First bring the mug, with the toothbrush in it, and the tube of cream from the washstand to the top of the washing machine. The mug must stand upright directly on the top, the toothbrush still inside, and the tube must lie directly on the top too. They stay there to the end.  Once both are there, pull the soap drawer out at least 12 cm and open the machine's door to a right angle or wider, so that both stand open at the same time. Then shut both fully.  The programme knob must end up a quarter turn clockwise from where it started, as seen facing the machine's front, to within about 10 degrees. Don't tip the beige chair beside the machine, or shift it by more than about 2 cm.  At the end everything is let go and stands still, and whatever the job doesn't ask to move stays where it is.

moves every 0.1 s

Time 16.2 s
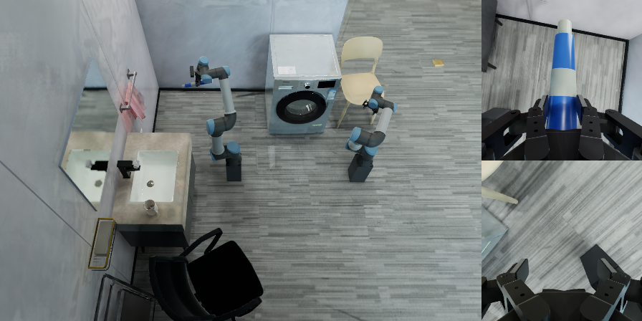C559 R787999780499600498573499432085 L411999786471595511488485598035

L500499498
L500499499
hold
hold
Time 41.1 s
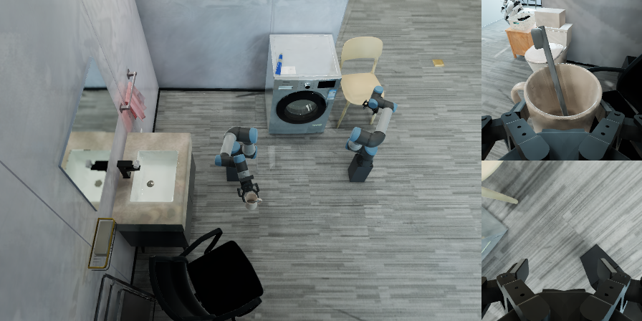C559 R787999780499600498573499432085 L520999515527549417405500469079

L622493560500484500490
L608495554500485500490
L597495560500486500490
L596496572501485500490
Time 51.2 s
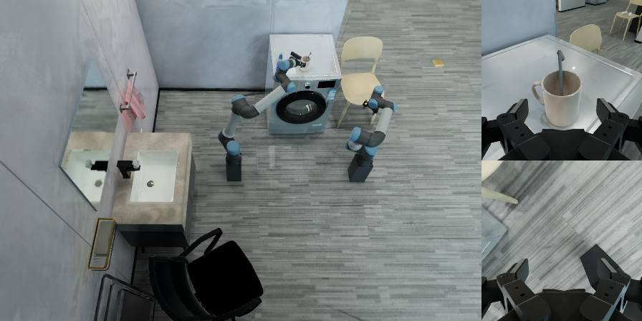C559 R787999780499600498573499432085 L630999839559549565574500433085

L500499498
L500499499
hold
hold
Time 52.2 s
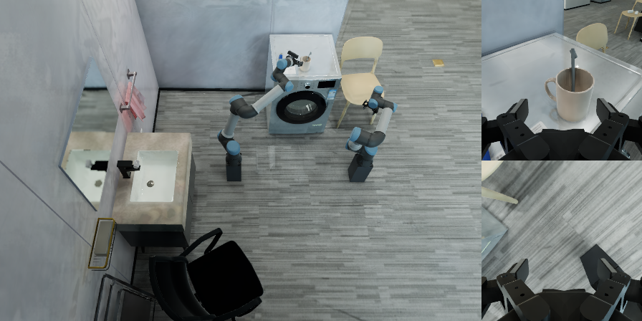C559 R787999780499600498573499432085 L617999843554551567578500437085

L393489522497486502500
L361489515496482502500
L326493501494476503500
L344495499495478502500
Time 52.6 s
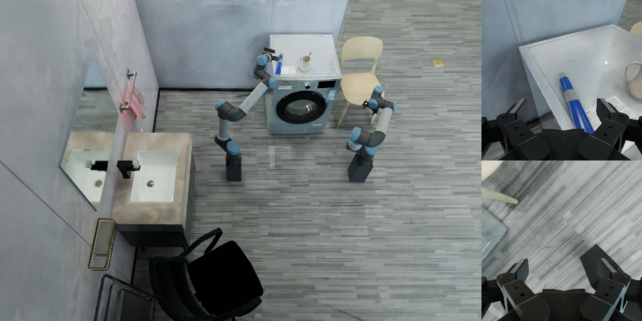C559 R787999780499600498573499432085 L562999849534556575591500459085

L345500479495477502500
L340508459494476501500
L359508462495479501500
L386511455496482501500
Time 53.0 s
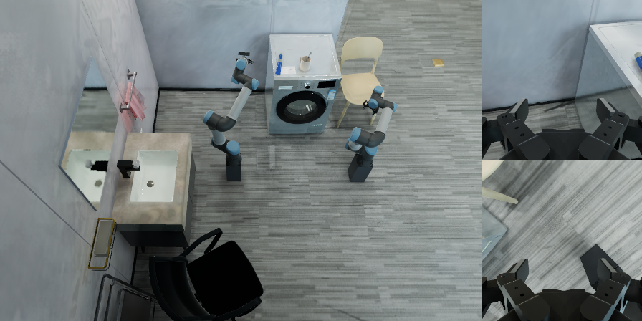C559 R787999780499600498573499432085 L511999839513562578599500484085

L407514455496484501500
L406515452496484501500
L459507476498492500500
L490502494
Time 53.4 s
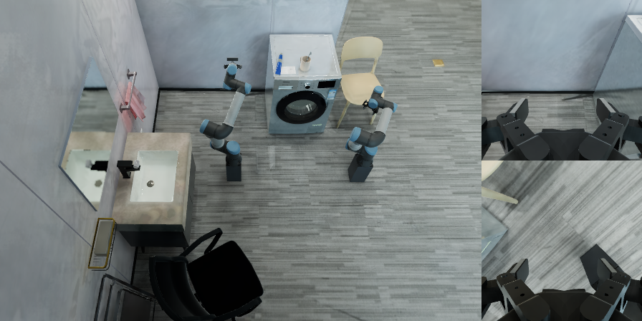C559 R787999780499600498573499432085 L486999827501564577600500499085

hold
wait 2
R499500501500499499500
R495499505502497498500
R489499510504493496500
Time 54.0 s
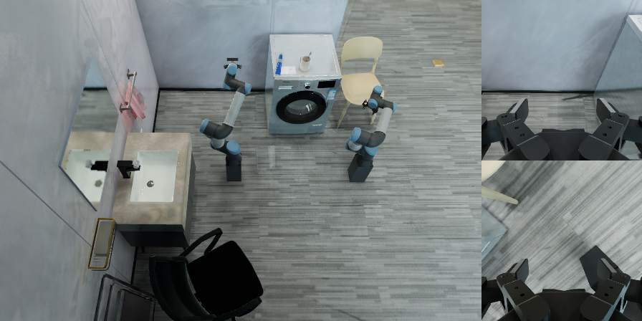C559 R786999781501600499574499433085 L486999827500564576600500499085

R481498516506489493500
R473497520508485491500
R464494524510483490500
R455492525513480490500
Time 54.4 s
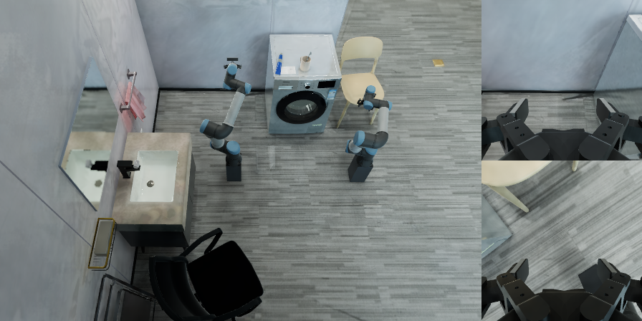C559 R776999789511599511585496448085 L486999827500565576600500500085

R444489524515479489500
R434486521517477490500
R424482516519476491500
R416479508521475493500
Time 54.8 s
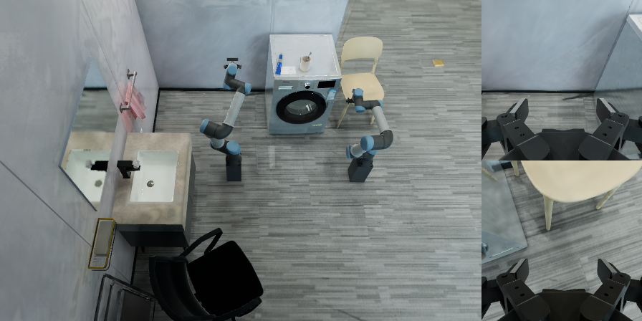C559 R752999796516592536596493473085 L486999827500565576600500500085

R409476498522476495500
R405473487523477498500
R404471475522477501500
R406470463522477504500
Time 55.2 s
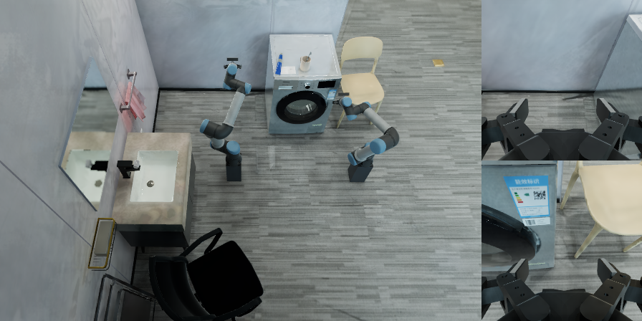C559 R718999792504577564600494501085 L486999827500565576600500500085

R412470453520478506500
R420470445519480508500
R430471440516482509500
R440474437514484509500
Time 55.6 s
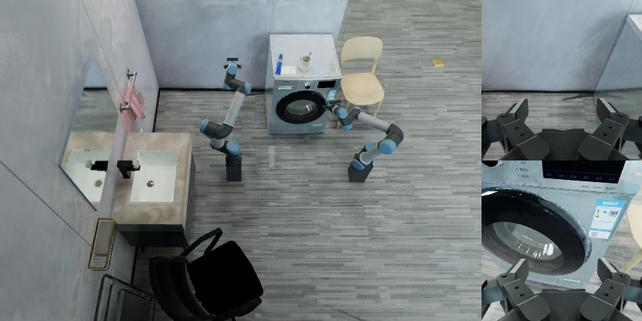C559 R689999773479559578597501525085 L486999827500565576600500500085

R451477439512486509500
R462481444510488509500
R472484453507490508500
R481489464504492506500
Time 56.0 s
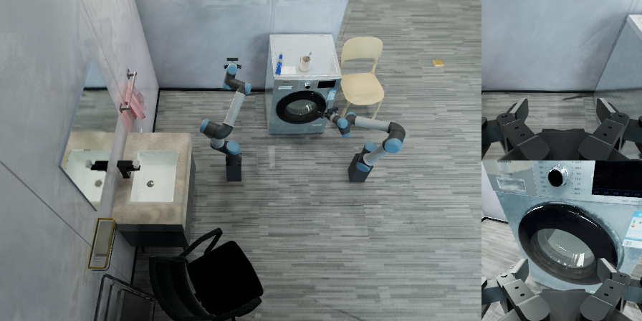C559 R675999754462546580591507540085 L486999827500565576600500500085

R489494478502495503500
R496498490
R499500498
hold
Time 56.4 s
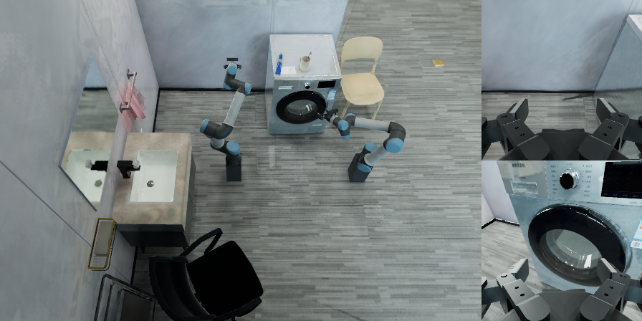C559 R673999750458544579590508543085 L486999827500565576600500500085

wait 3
R497498502500501502500
R488490508500503506500
R475478517500506511500
R461466527500508517500
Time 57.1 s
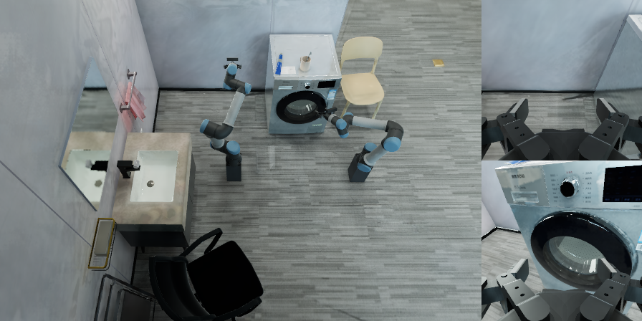C559 R667999754458541581591516539085 L486999827500565576600500500085

R450459535500510522500
R441457542500512527500
R435458547500513531500
R431463552500514534500
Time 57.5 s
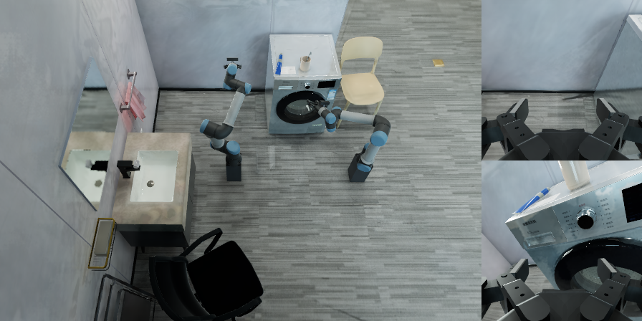C559 R646999770459526588585546526085 L486999827500565576600500500085

R431470554499513537500
R433480554499513538500
R438491553499511539500
R444502550500510539500
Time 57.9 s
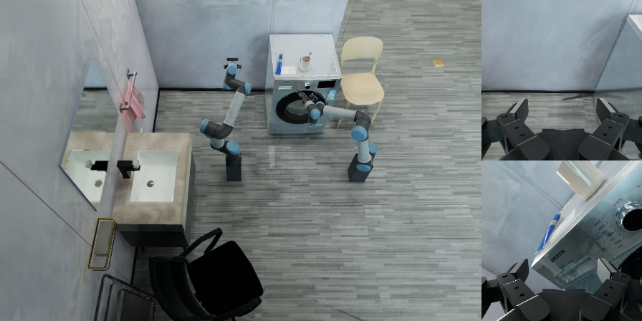C559 R623999790466507594557581515085 L486999827500565576600500500085

R451511547500509538500
R459519542500508536500
R468524537500507533500
R476527530501505529500
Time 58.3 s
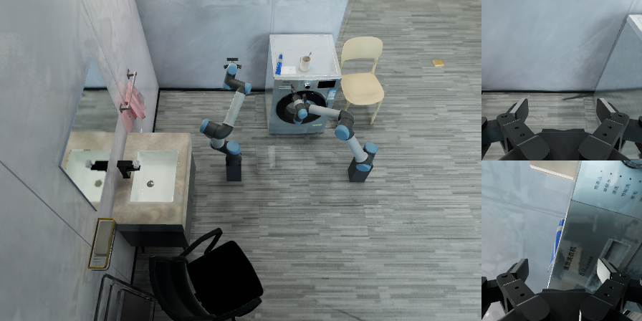C559 R609999804475492596518598513085 L486999827500564576600500500085

R483525524501504524500
R489521517501502518500
R494514511500502511500
R498507505500501505500
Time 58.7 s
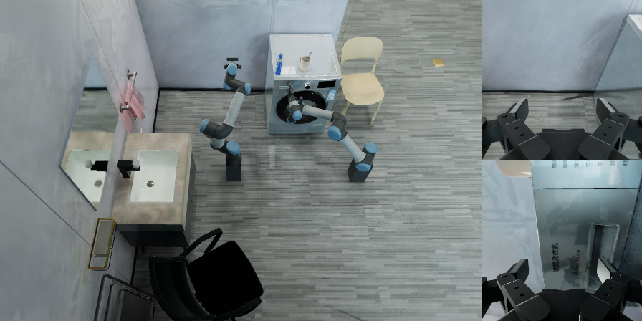C559 R605999810480486597498599514085 L486999827500564576600500500085

R500502502
hold
hold
hold
R500500505
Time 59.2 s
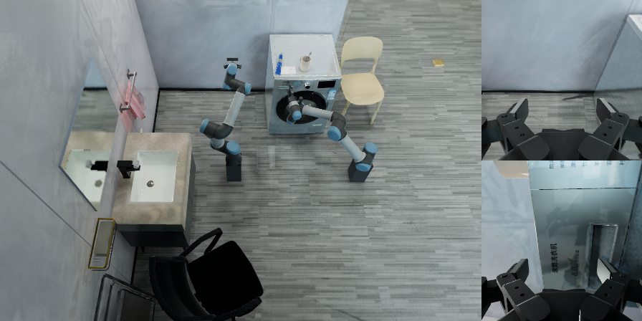C559 R605999810480486597497599514085 L486999827500564576600500500085

R499500509
R499500511
R499500509
R499500508
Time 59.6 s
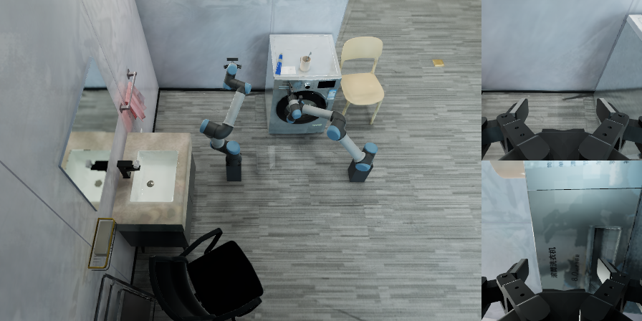C559 R605999814480486597497599514085 L486999827500564576600500500085

R499500508
R499500508
R499500507
R499500506
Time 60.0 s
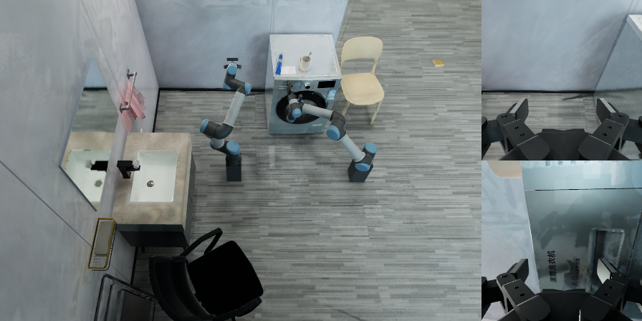C559 R605999816480486597497599514085 L486999827500564576600500500085

R499500505
R499500505
R499501504
R499501504
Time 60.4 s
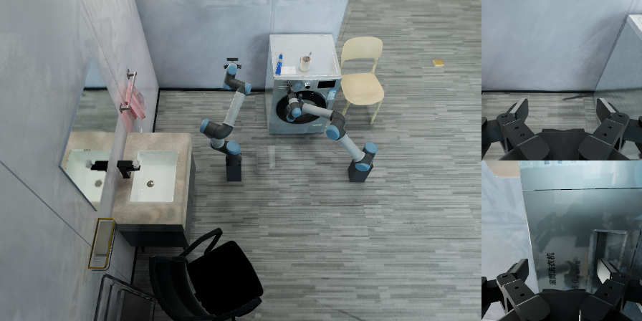C559 R605999817480486597497599514085 L486999827500564576600500500085

R499501504
R499500504
R499500504
R499500503
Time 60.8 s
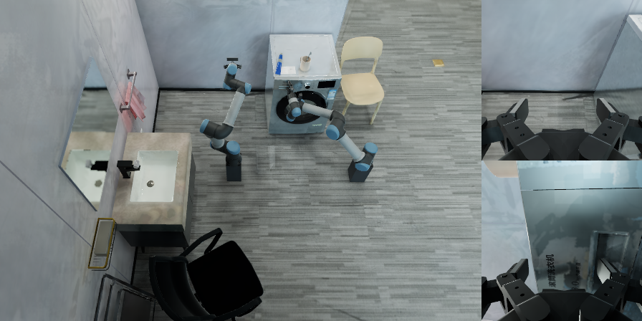C559 R605999819480486597497599514085 L486999827500564576600500500085

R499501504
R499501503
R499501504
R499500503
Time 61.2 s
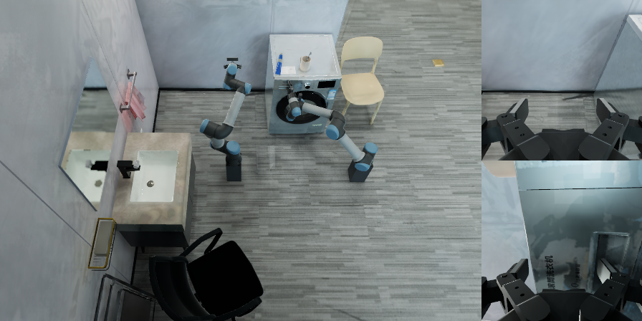C559 R605999820480486597497599514085 L486999827500564576600500500085

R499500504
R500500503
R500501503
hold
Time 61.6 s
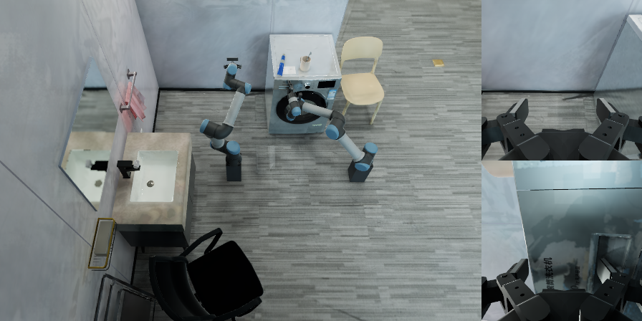C559 R605999820480486597497599514085 L486999827500564576600500500085

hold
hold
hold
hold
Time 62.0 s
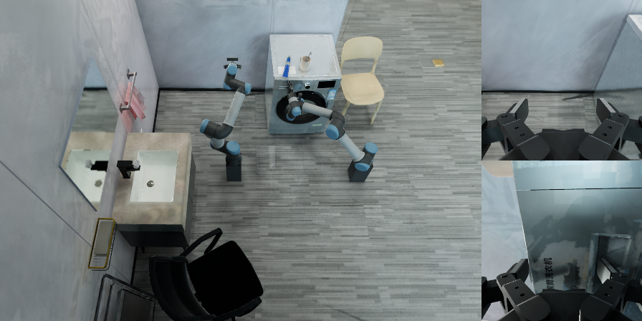C559 R605999821480486597497599514085 L486999827500564576600500500085

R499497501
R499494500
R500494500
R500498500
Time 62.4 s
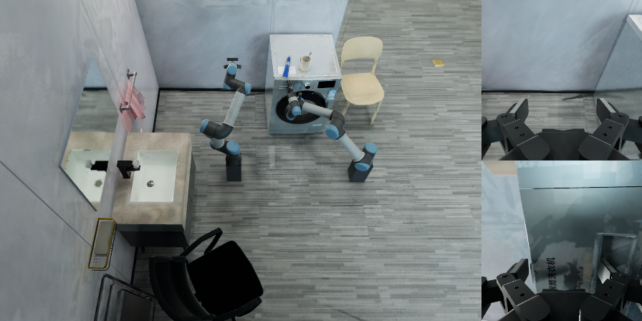C559 R604999821480486597497599514085 L486999827500564576600500500085

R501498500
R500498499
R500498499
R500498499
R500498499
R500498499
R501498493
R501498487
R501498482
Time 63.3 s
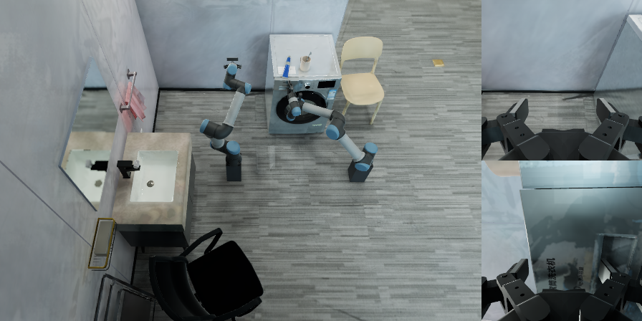C559 R604999819480486597497599513085 L486999827500564576600500500085

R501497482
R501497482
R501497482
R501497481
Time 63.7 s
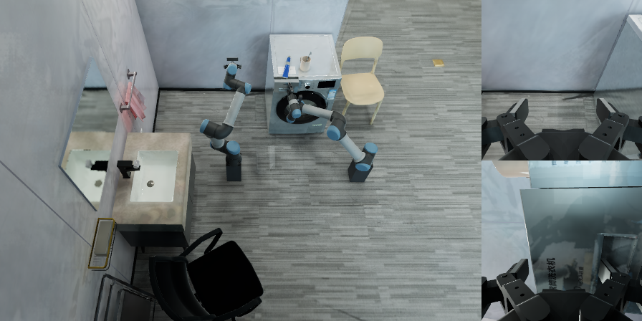C559 R604999813481486597498599513085 L486999827500564576600500500085

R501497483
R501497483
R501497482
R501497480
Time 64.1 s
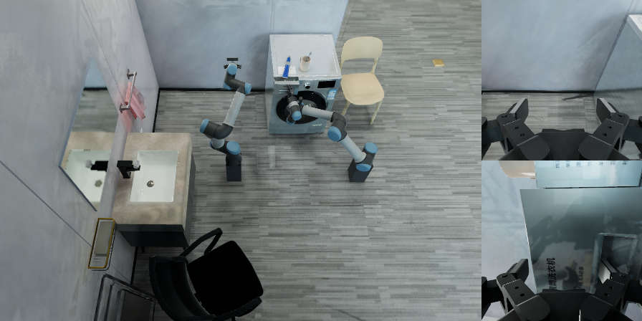C559 R604999807481486597498599513085 L486999827500564576600500500085

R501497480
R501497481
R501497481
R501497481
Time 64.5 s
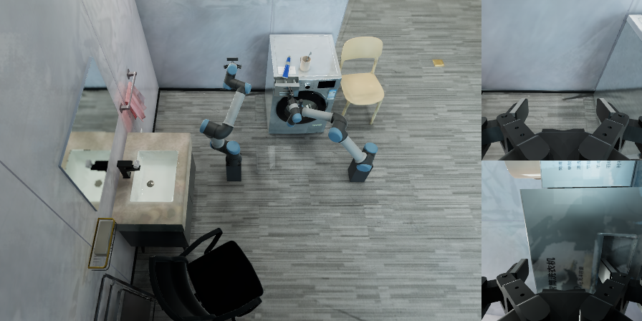C559 R605999801481486597498599513085 L486999827500564576600500500085

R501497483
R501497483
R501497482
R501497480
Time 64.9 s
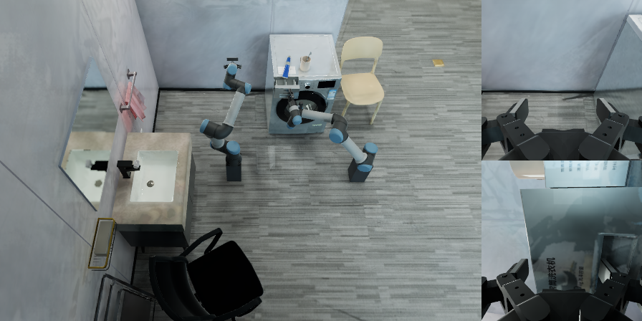C559 R605999796481486597498599513085 L486999827500564576600500500085

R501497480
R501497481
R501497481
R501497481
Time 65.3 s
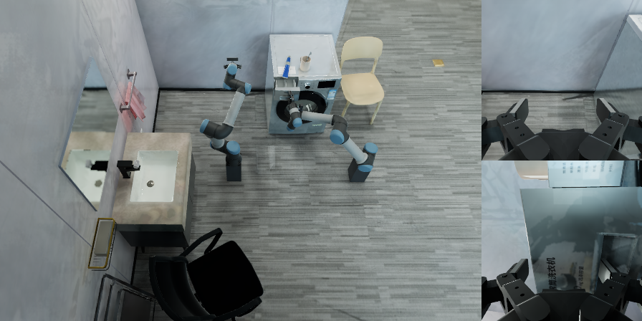C559 R605999790481486597498599513085 L486999827500564576600500500085

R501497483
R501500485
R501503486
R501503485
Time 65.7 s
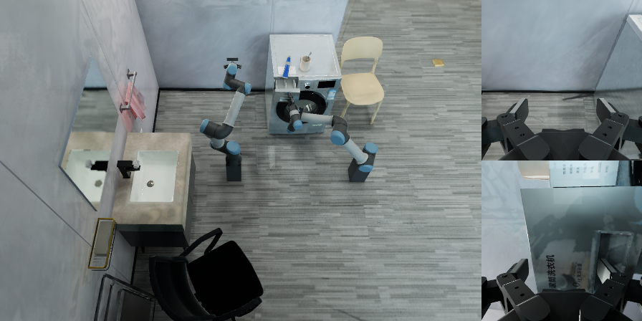C559 R605999785480486597497599514085 L486999827500564576600500500085

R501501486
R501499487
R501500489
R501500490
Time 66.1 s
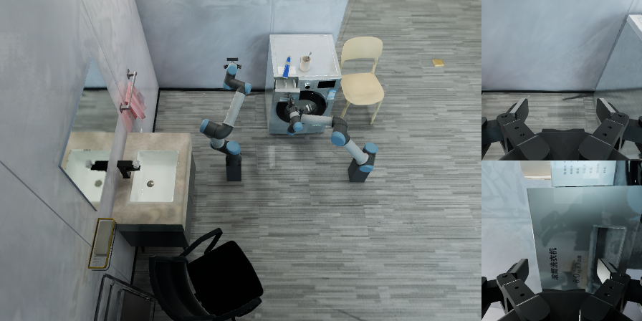C559 R605999781480486597497599514085 L486999827500564576600500500085

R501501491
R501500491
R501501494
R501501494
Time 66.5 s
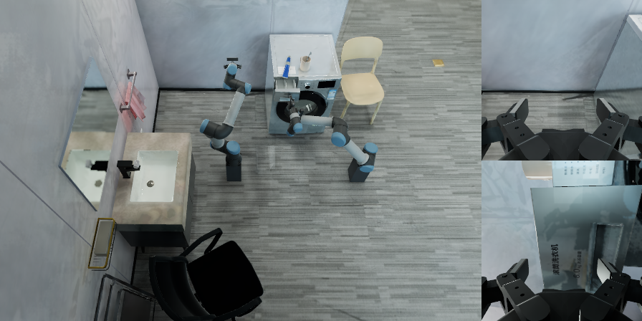C559 R605999778480486597497599514085 L486999827500564576600500500085

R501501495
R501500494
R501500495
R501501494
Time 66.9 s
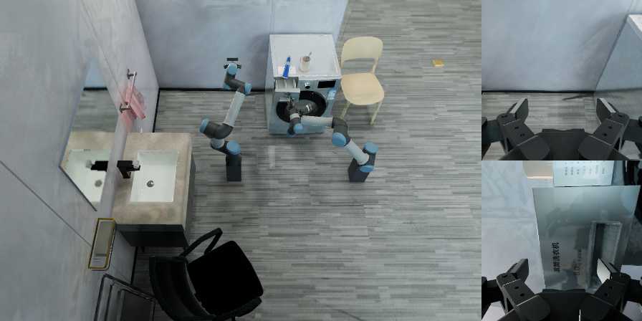C559 R605999777480486597497599514085 L486999827500564576600500500085

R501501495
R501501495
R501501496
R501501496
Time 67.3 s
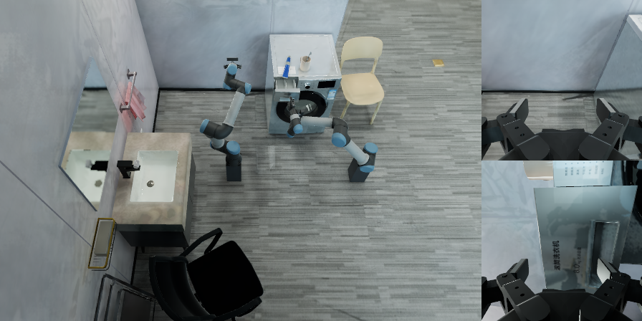C559 R605999775480486597497599514085 L486999827500564576600500500085

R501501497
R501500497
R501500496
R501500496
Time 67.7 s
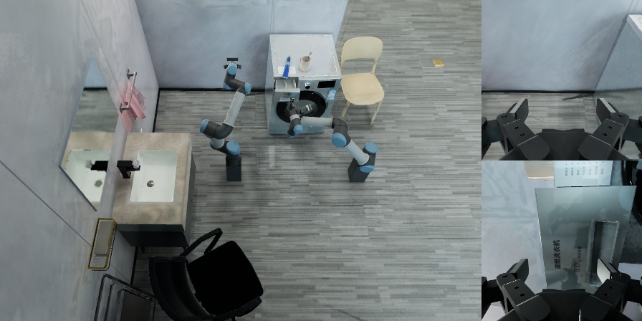C559 R605999774480486597497599514085 L486999827500564576600500500085

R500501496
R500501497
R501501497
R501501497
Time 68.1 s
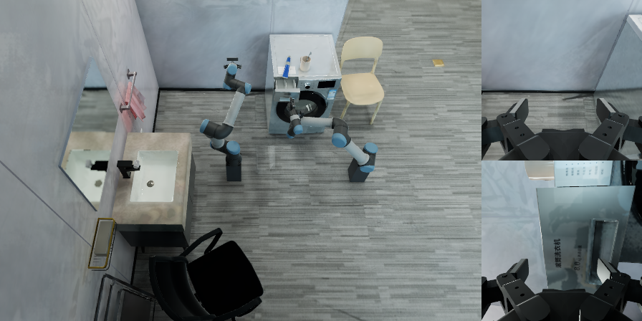C559 R605999773480486597497599514085 L486999827500564576600500500085

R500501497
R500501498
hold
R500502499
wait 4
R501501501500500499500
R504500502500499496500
